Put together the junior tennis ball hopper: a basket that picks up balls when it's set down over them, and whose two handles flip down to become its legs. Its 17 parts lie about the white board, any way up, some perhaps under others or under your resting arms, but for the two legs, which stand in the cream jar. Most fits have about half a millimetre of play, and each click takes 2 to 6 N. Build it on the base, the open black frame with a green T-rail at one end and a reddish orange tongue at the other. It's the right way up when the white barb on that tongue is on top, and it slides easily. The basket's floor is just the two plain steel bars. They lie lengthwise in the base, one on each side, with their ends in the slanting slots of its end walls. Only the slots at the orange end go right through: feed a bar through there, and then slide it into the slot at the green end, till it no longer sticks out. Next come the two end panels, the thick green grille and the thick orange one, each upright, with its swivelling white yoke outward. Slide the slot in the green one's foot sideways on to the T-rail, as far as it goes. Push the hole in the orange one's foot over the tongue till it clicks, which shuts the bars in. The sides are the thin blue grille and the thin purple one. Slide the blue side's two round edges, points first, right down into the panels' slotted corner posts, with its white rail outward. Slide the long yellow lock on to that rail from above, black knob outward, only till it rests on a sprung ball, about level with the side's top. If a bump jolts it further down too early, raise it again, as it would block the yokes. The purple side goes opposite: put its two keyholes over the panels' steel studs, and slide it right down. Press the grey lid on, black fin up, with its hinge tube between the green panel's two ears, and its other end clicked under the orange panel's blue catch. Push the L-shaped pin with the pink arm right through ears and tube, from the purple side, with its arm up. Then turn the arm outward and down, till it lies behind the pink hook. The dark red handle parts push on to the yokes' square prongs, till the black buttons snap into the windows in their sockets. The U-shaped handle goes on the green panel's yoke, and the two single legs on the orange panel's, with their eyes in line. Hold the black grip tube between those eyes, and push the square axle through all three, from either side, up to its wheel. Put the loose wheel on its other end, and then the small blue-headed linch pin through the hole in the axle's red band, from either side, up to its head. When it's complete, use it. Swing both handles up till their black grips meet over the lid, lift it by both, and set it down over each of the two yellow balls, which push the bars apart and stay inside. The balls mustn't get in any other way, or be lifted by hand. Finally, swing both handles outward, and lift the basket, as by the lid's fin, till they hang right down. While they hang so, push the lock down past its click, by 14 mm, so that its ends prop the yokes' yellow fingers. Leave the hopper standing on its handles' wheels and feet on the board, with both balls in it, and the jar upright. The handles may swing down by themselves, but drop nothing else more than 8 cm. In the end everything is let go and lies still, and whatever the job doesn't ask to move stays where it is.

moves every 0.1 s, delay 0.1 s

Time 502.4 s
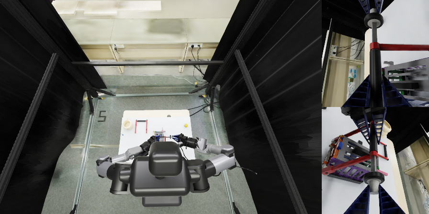C566 R530816313413540530498437578016e617730264 L503818316570544557501578438019e400758250

R495499499
R495500499
R497500500
R497500499
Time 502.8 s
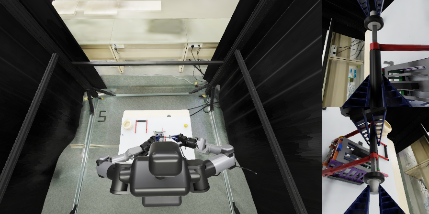C566 R528816313413540530498438578016e616730265 L503818316570544557501578438019e400759249

R499499500
R499499500
R499500500 L500500500500500499517
L500500500500500499517
L500500501500500500513
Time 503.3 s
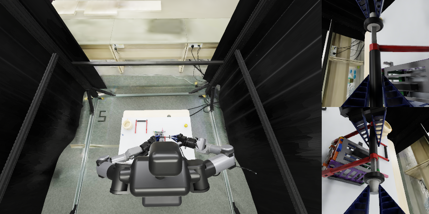C566 R528816313413540530498438578016e616731265 L503819315570544556501578438027e400759249

L500498502
L500498502
L499499502
L499499503
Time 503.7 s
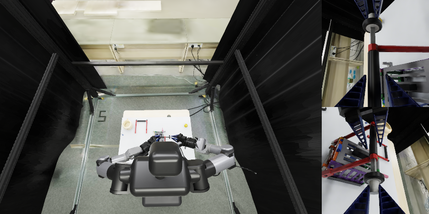C566 R528816313413540530498438578016e616731265 L503819315570544556501578438034e400759249

L500499503
L499499502
L500498502
L500498502
L500498502
L499499502
L499499503
L500499502
L500499502
L500499502
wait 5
R498500500
R496500500
R495500500
R495499499
R495499499
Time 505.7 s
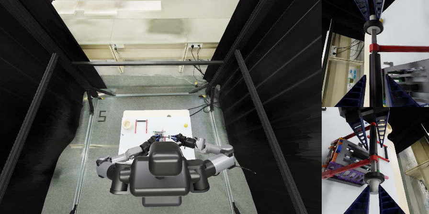C566 R527816313413540529498438578016e616731265 L503818315570544556501578438034e400759249

R495500499
R494500500
R494500500
R495500499
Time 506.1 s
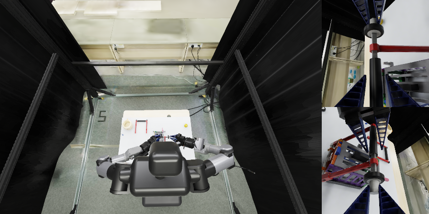C566 R524816313413540529498438578016e616732265 L503818315570544556501578438034e400759249

R495500499
R495500499
R495500499
R495500499
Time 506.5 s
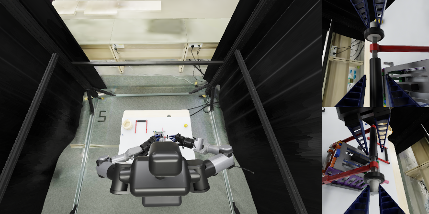C566 R522816313413540529498438578016e615733265 L503818315570544556501578438034e400759249

R495500499
R495500499
R495500500
R495500500
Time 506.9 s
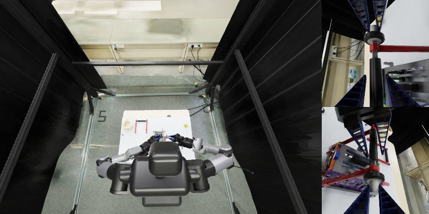C566 R521816313413540529498438578016e615734265 L503818315570544556501578438034e400759249

R495499499
R495499499
R495500499
R496500499
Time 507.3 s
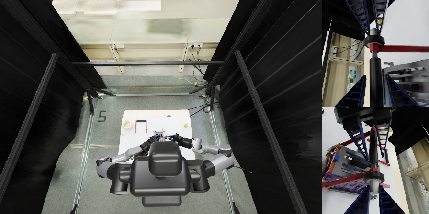C566 R519816313413540529498438578016e614735265 L503818315570544556501578438034e400759249

R498500499
hold
hold
R499500499500500500514
R499500499500500500512
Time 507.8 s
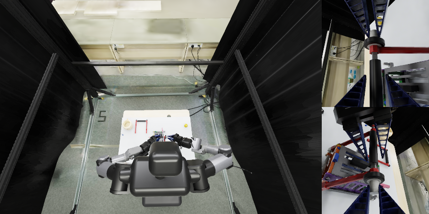C566 R518816313413540530498438578017e614735265 L503818315570544556501578438034e400759249

R499499499499500500510
hold
hold
hold
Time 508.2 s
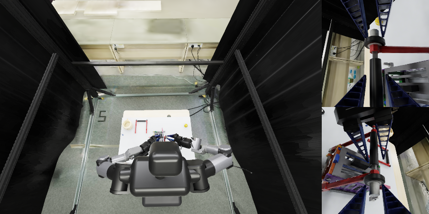C566 R518816313413540529498438579027e614735265 L503818315570544556501578438034e400758249

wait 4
L496498497
L492495494
L486492488
L482489485
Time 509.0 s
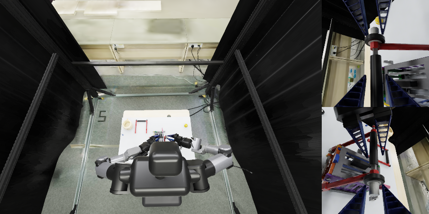C566 R518816313413541529498438579027e614735265 L500817314570544557501579438034e398756248

L478491482498502505506
L476492480498504510506
L476496481498506514508
L476501480497507516505
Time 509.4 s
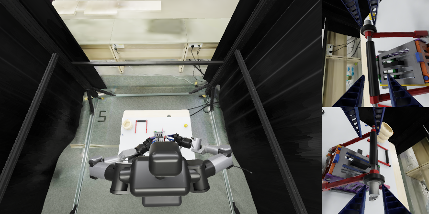C566 R518816313413541529498438579027e614735265 L490815307566553553491576436040e390746249

L475504481498507516508
L474506480498506515506
L483504485498504510500
L483505485498504510506
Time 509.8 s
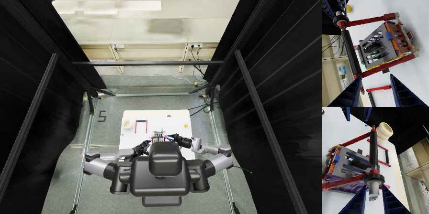C566 R518816313413541529498438579027e614735265 L480817299557569546469569435049e385735255

L475509482498505512505
L477508484498504511500
L477509484498504511506
L475510481498505512506
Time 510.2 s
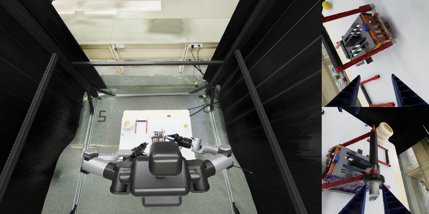C566 R518816313413541529498439579027e614735265 L470821293547579540454561435054e383730257

L475511482498504511500
L476511482498504511500
L473512481498504512500
L475512482497504511500
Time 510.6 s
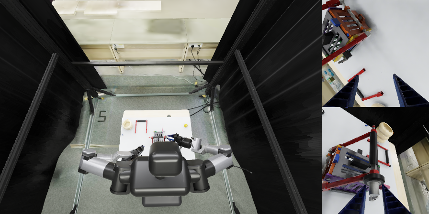C566 R518816313413541529498439579027e614735265 L460825286535587535440549437058e382727256

L475513482497504512500
L473514482498504513500e499504494
L478513482498504511500e500506494
L477514482497504512500
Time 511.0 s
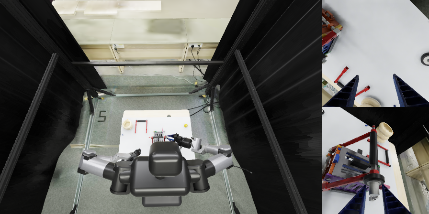C566 R518816313413541529498439579027e614735265 L449831278520593530429535439058e382728255

L474516481497505513500
L480513485498504510500
L480514485498504512500
L479516484498505514500
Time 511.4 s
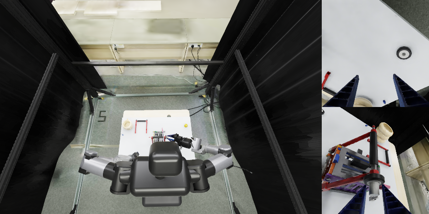C566 R518816313413541529498439579027e614735265 L439836272505596526420520443058e383731255

L485512486498503510500
L488512490498502507500
L489513492498502506500e504512493
L490513492498502506500e503511492
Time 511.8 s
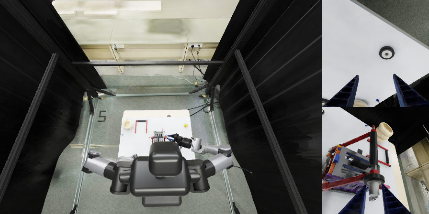C566 R518816313413541529498439579027e614735265 L433842268493597524416507447058e386737255

L493510493499501504500
L495508495499501503500
L496505496
L498505497
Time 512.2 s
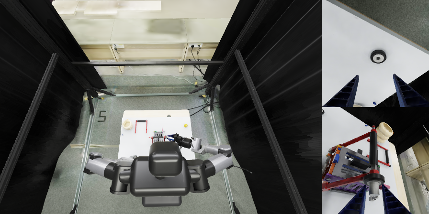C566 R518816313413541529498439579027e614735265 L430845266488597523415501448058e387740254

L498506498
L499506498500500501500
L499506498
L500506498
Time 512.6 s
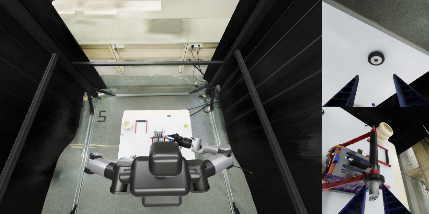C566 R518816313413541529498439579027e614735265 L429848266486596522415500448058e388741254

L500505498
L501502498
L501501498
L501501497
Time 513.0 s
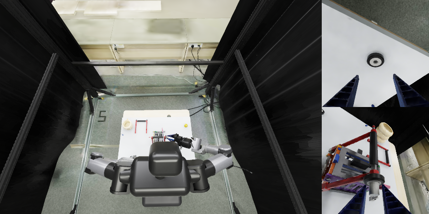C566 R518816313413541529498439579027e614735265 L429849266486596522415500448058e388742254

L501501498
L501500498
L501500498
L501500498
L501500498
L501500498
L501500498
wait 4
L500502500
L500505500
